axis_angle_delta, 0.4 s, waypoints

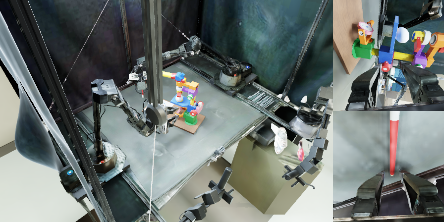R 365 -32 15, 21 -14 -97, 57 82 0, 30. L -57 52 136, 11 -98 -15, 21 -13 97, 38. Camera -682 661 1017, 54 -46 -71, -66 -75 0

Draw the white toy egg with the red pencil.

right position: 0.0 0.0 0.0; rotation: 0.99 0.03 0.12 0.1; gripper: 2.8
left position: 2.8 1.1 -1.5; rotation: 0.29 -0.88 -0.37 28.5; gripper: 3.8
